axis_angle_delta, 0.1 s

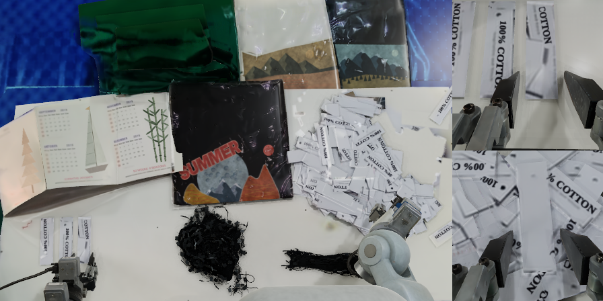R 297 -330 19, 39 -32 -87, -64 -77 0, 47. L 201 411 13, 64 3 -77, 4 -100 0, 43. Camera 102 71 1408, 25 0 -97, -1 -100 0

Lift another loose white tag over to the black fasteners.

right position: 0.0 0.0 -0.1; rotation: 0.05 -0.04 1.00 0.4; gripper: 2.6
left position: 0.1 -0.3 2.1; rotation: 0.04 0.03 -1.00 0.3; gripper: 5.6
